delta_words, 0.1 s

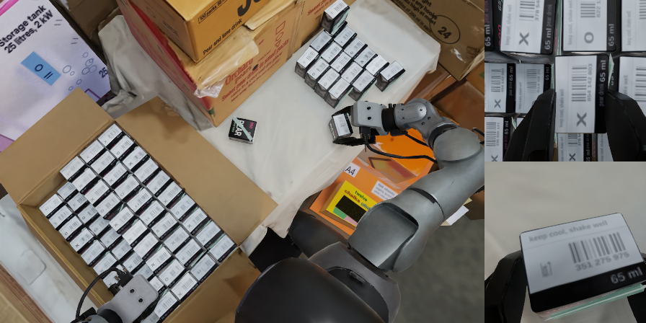R 214 819 234, -78 62 1, 2 0 100, 53. L -173 742 -107, 38 87 31, 70 -4 -72, 28. Camera 854, 0 98 19, 100 0 0

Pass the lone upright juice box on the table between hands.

R right 0 close 17 L right 1 near 1 tipaway 0 open 11
